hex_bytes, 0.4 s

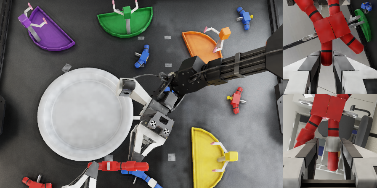R -16 640 36, -48 -10 -87, -23 97 2, 28. L -95 609 22, 46 15 88, -36 93 2, 14. Camera 802, 0 96 28, 100 0 0

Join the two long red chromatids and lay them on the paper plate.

7F98067327FE80280191180080A7FD800800800FFF
